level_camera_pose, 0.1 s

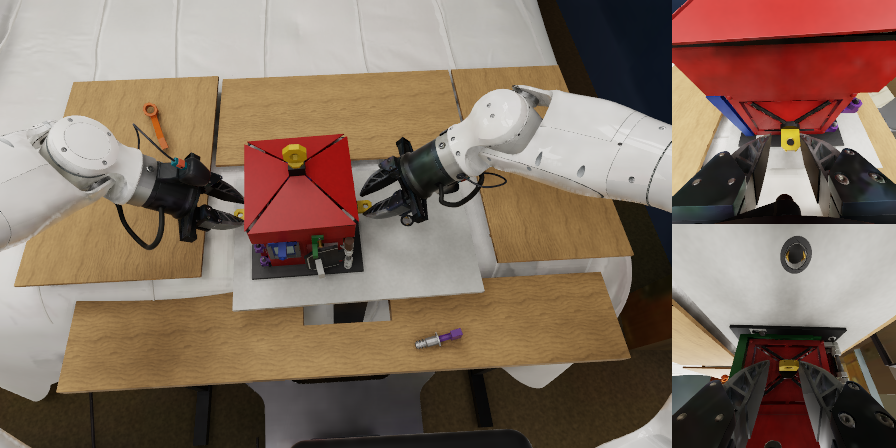R 54 626 353, -71 70 -5, 9 2 -100, 34. L -166 633 334, 70 71 7, 9 1 -100, 33. Camera 735, 0 90 44, 100 0 0
R513656338429570495509502400034 L458658333570571507509501400033

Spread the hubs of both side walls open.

R514658337430571494509500400034 L458658333570571507509501400034
